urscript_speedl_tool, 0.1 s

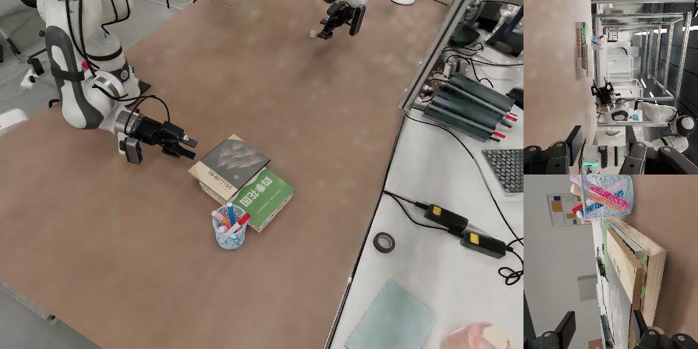R -155 745 613, 94 21 -28, -18 97 13, 65. L 283 667 1191, -60 0 -80, 0 -100 0, 51. Camera 848, 5 81 58, 100 -7 0

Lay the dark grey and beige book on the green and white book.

speedl(in_tool([0.000, 0.000, 0.000, 0.00, 0.00, 0.00]), a=5) # right
rq_move(68) # right
speedl(in_tool([0.000, 0.000, 0.000, 0.00, 0.00, 0.00]), a=5) # left
rq_move(108) # left
